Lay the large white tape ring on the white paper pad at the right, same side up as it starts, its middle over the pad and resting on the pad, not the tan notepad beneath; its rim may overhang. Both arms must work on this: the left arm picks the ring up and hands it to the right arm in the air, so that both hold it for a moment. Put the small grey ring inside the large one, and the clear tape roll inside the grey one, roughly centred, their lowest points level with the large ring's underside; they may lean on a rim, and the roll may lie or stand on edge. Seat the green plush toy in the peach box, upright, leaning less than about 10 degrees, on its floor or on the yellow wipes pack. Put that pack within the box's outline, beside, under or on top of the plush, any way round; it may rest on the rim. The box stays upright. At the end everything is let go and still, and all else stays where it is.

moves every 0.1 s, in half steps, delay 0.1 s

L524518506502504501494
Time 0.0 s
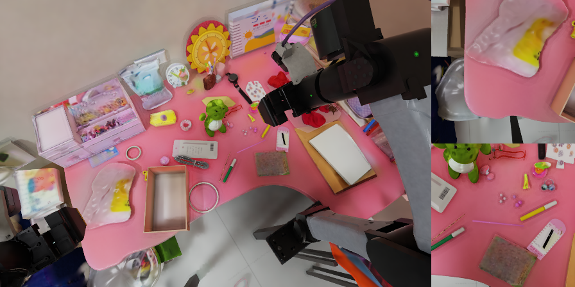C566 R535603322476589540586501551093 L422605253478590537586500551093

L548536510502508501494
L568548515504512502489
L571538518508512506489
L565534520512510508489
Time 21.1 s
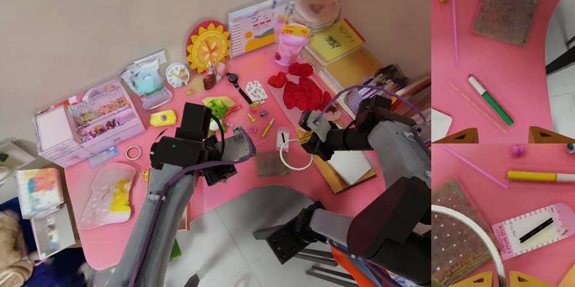C566 R565651318449578535556499583005 L509637297552583521537500407024

R590512490496552498500 L500504500
R592512491496552498500 L500506500
R594510491496552498500 L500504500
R594512490496552498500 L500506500
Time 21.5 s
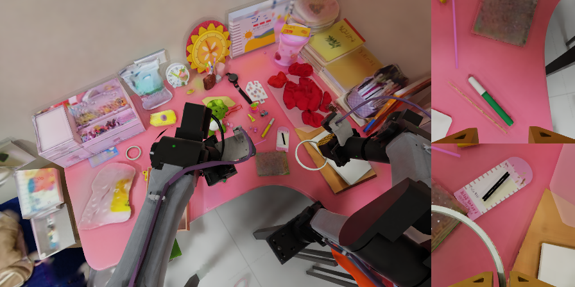C566 R579652316460578548577500564005 L509637297552583521537500407024

R594516490495552498500 L500506500
R595520488495554498500 L500504500
R597524489495554498500 L500504500
R597526489494554499500 L500504500
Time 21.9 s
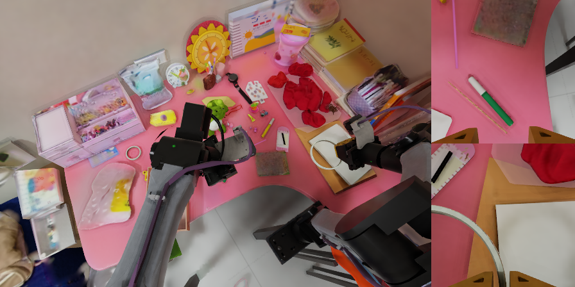C566 R592652314474578557591500542005 L509637297552583521537500407024

R576524492494540499500 L500504500
R567526493494536499500 L500504500
R562526495493532501500 L500504500
R561526492493532501500 L500504500
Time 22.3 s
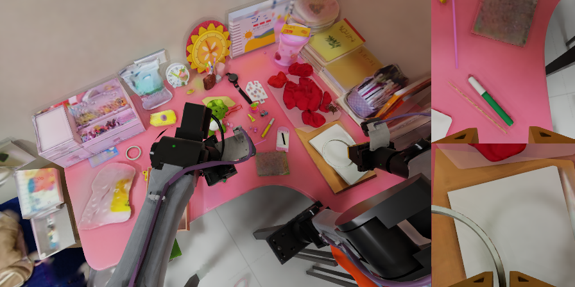C566 R601653314485578561597500525005 L509637297552583521537500407024

R556526492493530501500 L500504500
R544522494494522499500 L500504500
R542522495495520498500 L500504500
R538524493494518499500 L500504500
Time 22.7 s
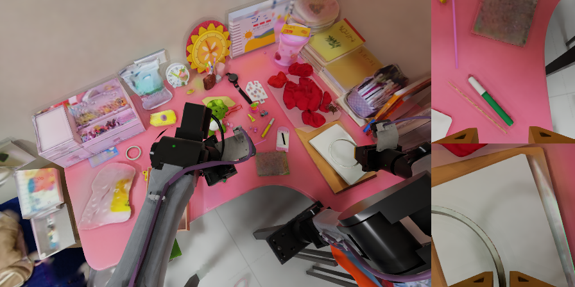C566 R606654313490578562599501515005 L509637297552583521537500407024

R539524491494518499500 L500504500
R539524491494518499500
R539524491492518499500
R538524493492518499500
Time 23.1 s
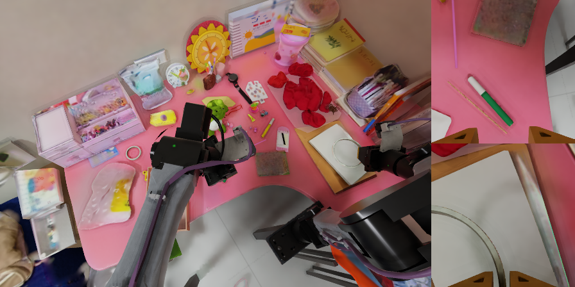C566 R609654313494578563600500509005 L509638297552583520537500407024

R532522492494514499500
R527520493494512499500
R523520493494510499500
R520520494494508499500
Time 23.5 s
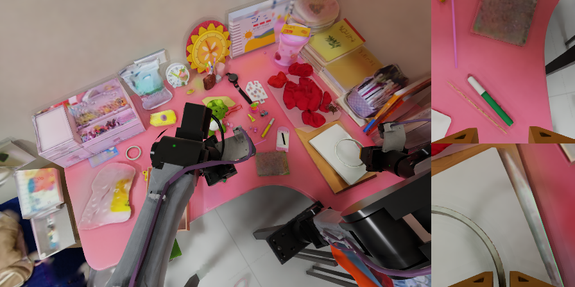C566 R611655313496578562600501506005 L509638297552583520537500407024

R520520494494508499500
R520520494494506499500
R518516495494506499500
R511510496
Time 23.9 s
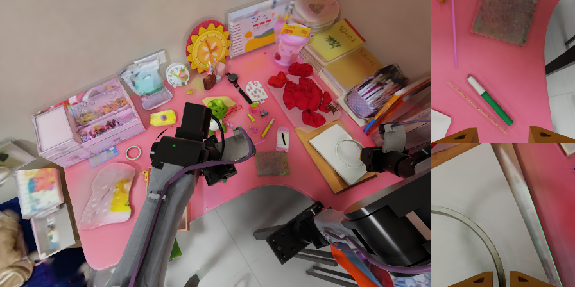C566 R613657312497579561600502504005 L509638297552583520537500407024

R507502499
hold
hold
hold
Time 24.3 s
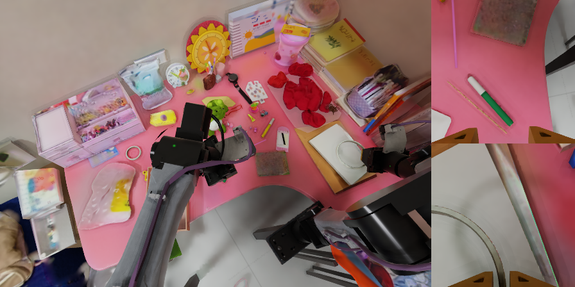C566 R613657312498580560600501503005 L509638297552583520537500407024

hold
R499514517
R498528534
R497540545
R495544546
R499536541
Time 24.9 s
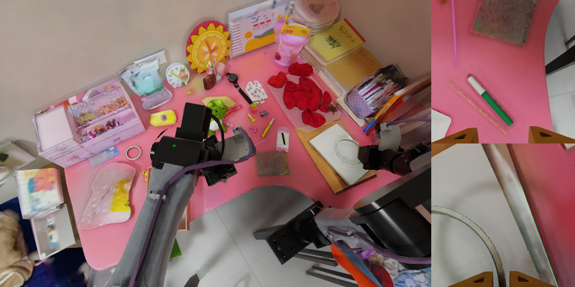C566 R613663316497581559600502503005 L509638297552583520537500407024

R503524532
R502518525504500495500
R502518521
R499520517
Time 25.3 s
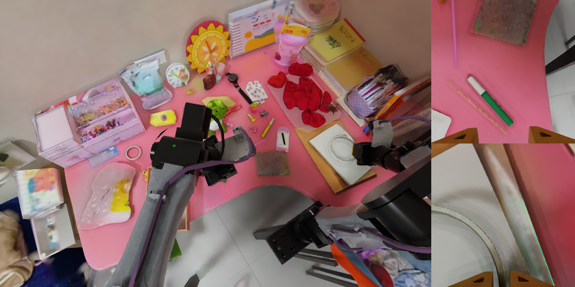C566 R614666320498580560600501501005 L509638297552583520537500407024

R495520515
R494514513
R495514511
R495516511
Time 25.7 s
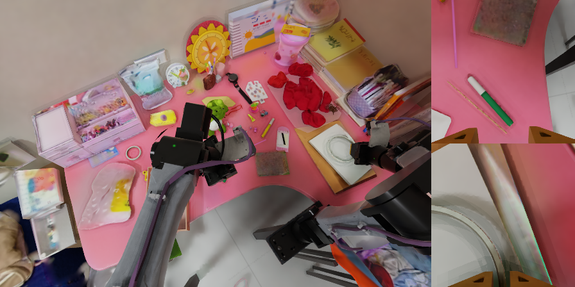C566 R614669321499580560600501501005 L509638297552583520537500407024

R493518510
R492514508
R492508508
R493504506
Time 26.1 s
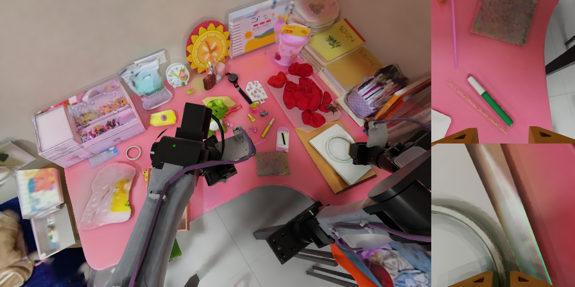C566 R614671322499580560600501501005 L509638297552583520537500407024

R491504505
R491506505
R491504505
R492504503
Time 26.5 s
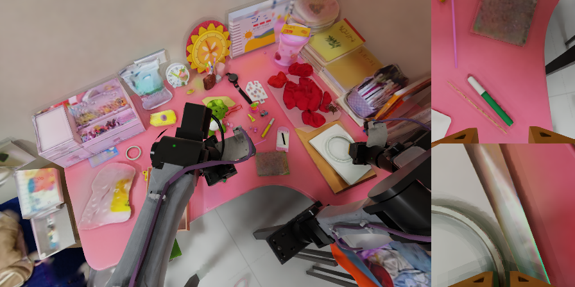C566 R614671322499580561600501502005 L509638297552583520537500407024

R496502500
hold
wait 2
R500500500500500500515
R500500500500500500515
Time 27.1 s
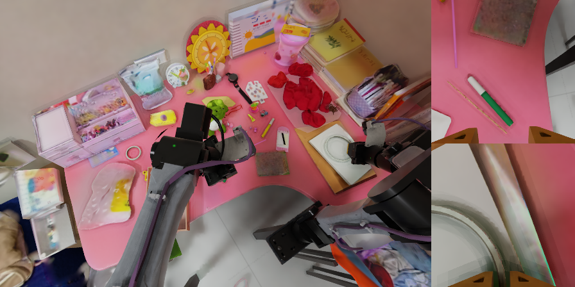C566 R613671322498580561600501502009 L509638297552583520537500407024

R500500500500500500510
hold
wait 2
R500488500 L487498490500490500500
R500474500 L475496482499482502500
